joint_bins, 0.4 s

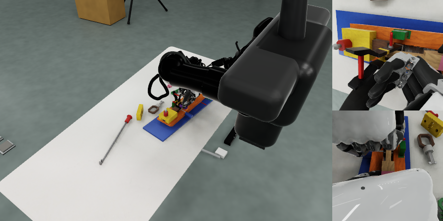R joints 41 -30 2 93 -78 -24 -26, 375 -90 51, 4 76 -65, 100 -3 2, 21, tips -36 126 220, -31 163 204, -40 120 158, -60 125 150, -80 130 142. L joints -86 -2 16 -74 127 -25 -21, 343 -16 67, -2 37 -93, 2 -93 -37, 19, tips 36 127 221, 32 163 207, 41 123 159, 61 128 151, 82 134 144. Camera -118 796 841, 43 -62 -65, -82 -57 0

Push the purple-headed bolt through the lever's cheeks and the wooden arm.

128 128 128 128 128 128 128 0 128 128 128 128 128 128 128 128 128 128 128 128 128 128 128 128 127 129 134 129 131 124 0 128 128 128 128 128 128 128 128 128 128 128 128 128 128 128
